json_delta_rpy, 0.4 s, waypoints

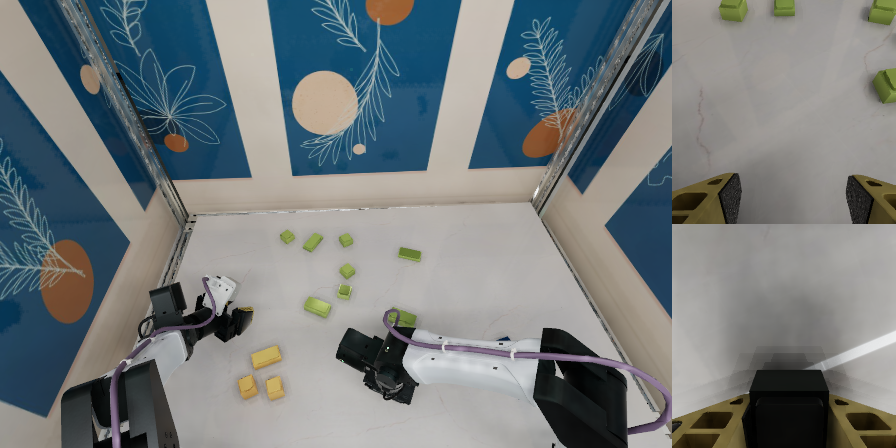R 198 -22 21, 18 -7 -98, -43 -90 -2, 31. L 366 315 81, 68 -47 -56, -57 -82 1, 55. Camera -56 76 814, 68 0 -74, -2 -100 -3

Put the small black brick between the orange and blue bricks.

{"right": {"position": {"x": 0.8, "y": -5.0, "z": -2.9}, "rotation": {"roll": -1.3, "pitch": -0.1, "yaw": -0.4}, "grip": 0.00}, "left": {"grip": 0.60}}
